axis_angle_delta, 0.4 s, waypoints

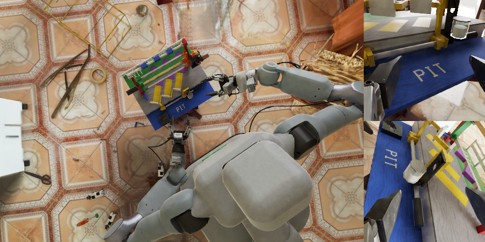R 345 -122 387, 40 82 -41, 82 -13 56, 70. L 302 45 336, 79 -59 -15, -59 -80 9, 70. Camera 223 91 1533, 4 -3 -100, -56 -83 0

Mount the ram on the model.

right gripper: 7.0
left position: -4.1 12.7 -1.8; rotation: -0.02 0.43 0.90 28.1
